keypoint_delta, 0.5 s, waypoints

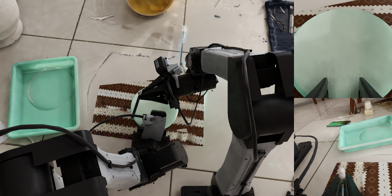R -2 590 261, -97 16 -19, -15 23 96, 7. L 25 699 208, 9 57 82, 99 3 -13, 34. Camera 718, 1 92 39, 100 -1 0

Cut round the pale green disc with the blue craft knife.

R498501507498500511500492499 L489514493505522481497517489
